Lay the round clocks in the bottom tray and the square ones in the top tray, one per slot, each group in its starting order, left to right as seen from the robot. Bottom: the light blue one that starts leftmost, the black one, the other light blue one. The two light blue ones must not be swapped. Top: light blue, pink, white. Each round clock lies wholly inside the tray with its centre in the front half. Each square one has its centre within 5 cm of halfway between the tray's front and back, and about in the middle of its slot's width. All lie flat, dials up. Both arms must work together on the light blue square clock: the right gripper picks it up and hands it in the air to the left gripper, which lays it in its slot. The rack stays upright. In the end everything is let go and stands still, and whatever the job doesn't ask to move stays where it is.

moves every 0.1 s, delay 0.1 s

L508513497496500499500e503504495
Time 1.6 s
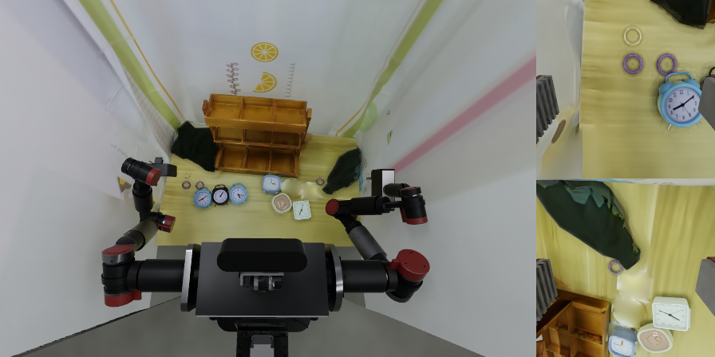C572 R604743319502595530498530405070e566731296 L398754340498596528600502500071e392745289

L529547489487499498500e510514483
L552583472477498498500e519524468
L562598452473498498500e523526460
L559590442475499499500e522523460
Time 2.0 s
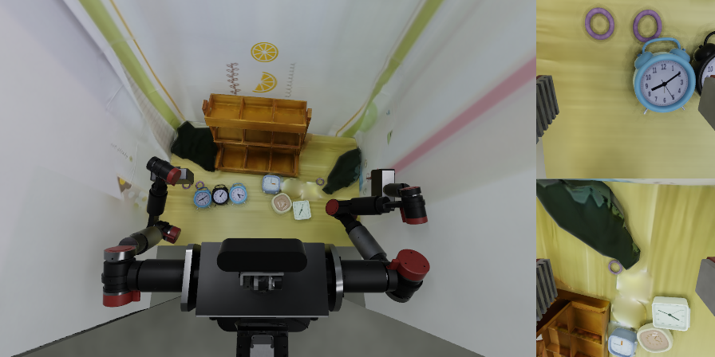C572 R604743319502595530498530405070e566731296 L414778331501600505600499503071e397751281

L540559455484499500500e515514472
L514523480494500501500e505505489
L501505496
hold
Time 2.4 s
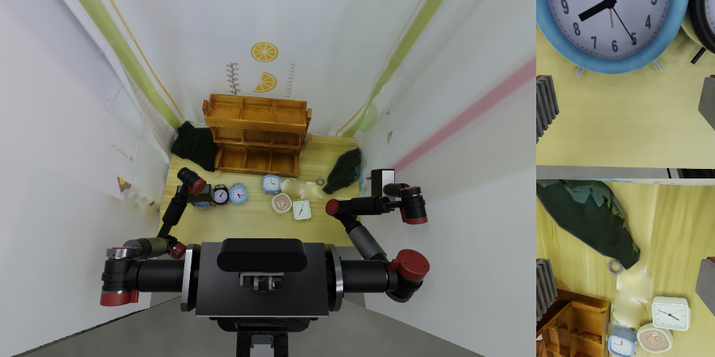C572 R604743319502595530498530405070e566731296 L427798316501599485600500504071e403757270

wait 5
L499505498504501500500
L498509495508503500500
L496512492508503500500
L497508494505502500500
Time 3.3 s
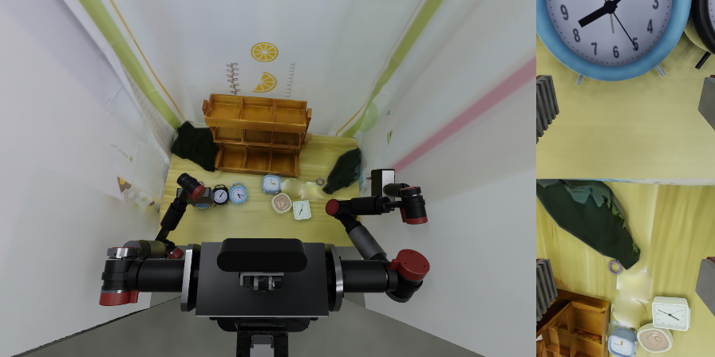C572 R604743319502595530498530405070e566731296 L427801316501600493600499502071e400758265

L498508494506502500500
L497510493508503500500
L496512490508503500500
L497508494506502500500
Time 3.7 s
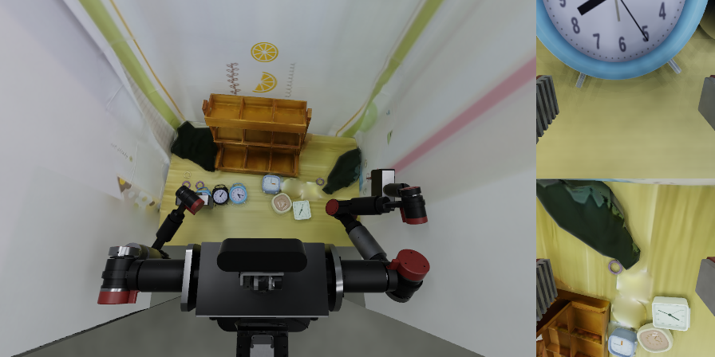C572 R604743319502595530498530405070e566731296 L426804313501600504600499498071e394760256

L498509497504502501500
L500512499505502500500
L500514498506502500500
L499515498506502500500
